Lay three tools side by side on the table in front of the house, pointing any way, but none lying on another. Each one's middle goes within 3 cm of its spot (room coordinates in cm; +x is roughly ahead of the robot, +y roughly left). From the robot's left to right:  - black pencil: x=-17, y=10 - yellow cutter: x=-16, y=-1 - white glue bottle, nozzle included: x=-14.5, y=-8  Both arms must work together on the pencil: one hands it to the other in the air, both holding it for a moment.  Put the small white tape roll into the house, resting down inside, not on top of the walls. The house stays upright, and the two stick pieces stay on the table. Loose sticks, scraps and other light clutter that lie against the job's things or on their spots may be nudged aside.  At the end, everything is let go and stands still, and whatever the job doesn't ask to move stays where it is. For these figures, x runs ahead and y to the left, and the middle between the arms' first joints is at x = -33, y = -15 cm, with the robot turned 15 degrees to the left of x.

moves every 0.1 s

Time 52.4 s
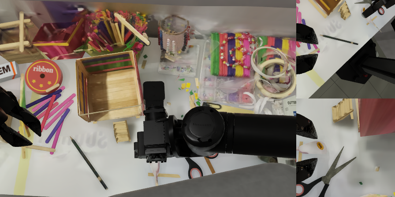C574 R503719273501600496600500503045e583629261 L431693278537587466431501428022e378608228

R518470513500484500500
R536477523499470499500e514456524
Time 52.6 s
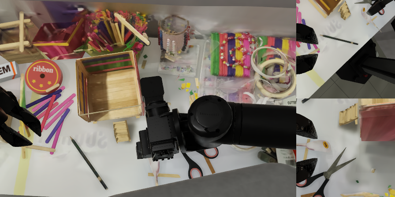C574 R506712274500600495598501520045e586622265 L431693278537587466431501428022e378608228

R551488535500465497493e510452525
R554495537501462497493
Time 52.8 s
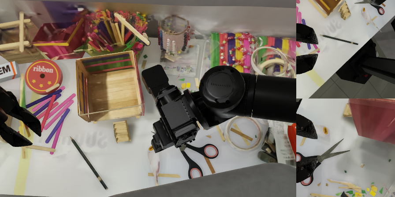C574 R513709279502600494592500540044e588615269 L431693278537587466431501428022e378608228

R556500536500462497491
R555499536499462497494
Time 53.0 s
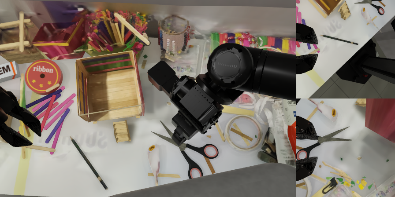C574 R528710287506600495571500570037e587608273 L431693278537587466431501428022e378608228

R552498534499462497492
R550497533499462497494
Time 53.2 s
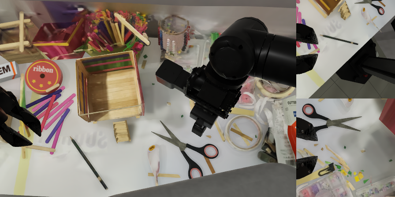C574 R537710294508600496552499586033e587604274 L431693278537587466431501428022e378608228

R548502530499463498493
R554507530499462497495e515457504
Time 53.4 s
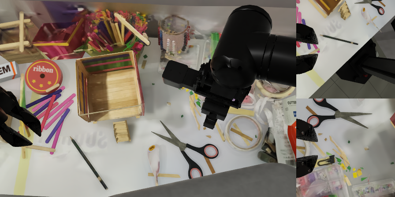C574 R541711298508600497539499592031e589602274 L431693278537587466431501428022e378608228

R547515523499471496500e510471503
R539521512498483496500e504489500
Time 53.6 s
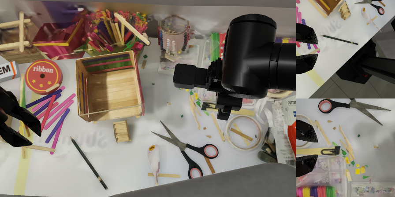C574 R550714304510599499517499599028e591595275 L431693278537587466431501428022e378608228

R520515501499495497500
R505506499
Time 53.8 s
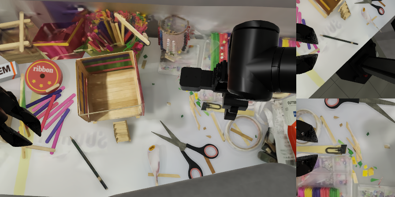C574 R554716304512599499515499599028e591595275 L431693278537587466431501428022e378608228

R500502499
R500502498
R500502498
R500502498
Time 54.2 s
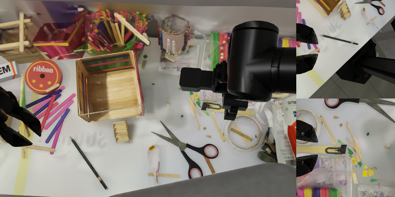C574 R554717304512599499515499599028e591595275 L431693278537587466431501428022e378608228

hold
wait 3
R500504500
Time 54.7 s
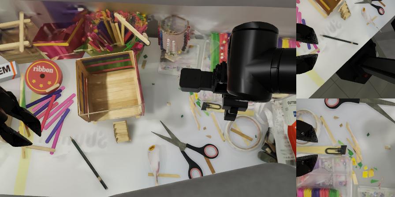C574 R554717304512599499515499599028e591595275 L431693278537587466431501428022e378608228

R499507501
R500509502
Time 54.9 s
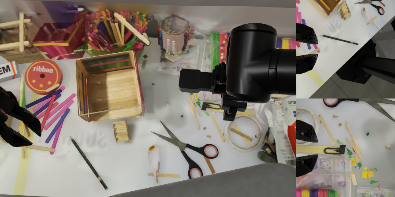C574 R553719304512599499515499599028e590596275 L431693278537587466431501428022e378608228

R501509502
R502509501
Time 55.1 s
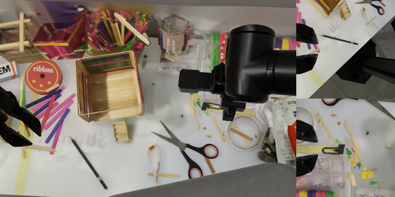C574 R553720304512599499515500599028e589597275 L431693278537587466431501428022e378608228

R501509501
R501507502
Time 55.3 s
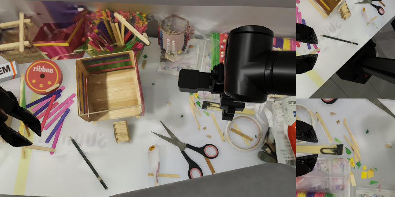C574 R553722305512599499515499599027e589598275 L431693278537587466431501428022e378608228

R501505499
R502501499
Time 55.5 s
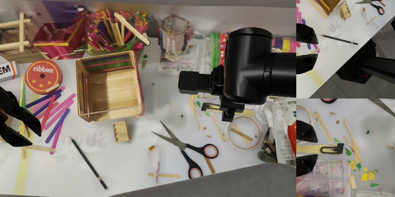C574 R554723304512599499515500599027e589599275 L431693278537587466431501428022e378608228

hold
hold
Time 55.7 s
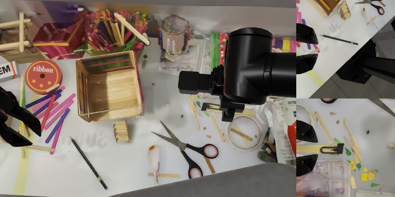C574 R553723305512599499515500599027e589599275 L431693278537587466431501428022e378608228

R500500501500500500473
R500500501500500500473
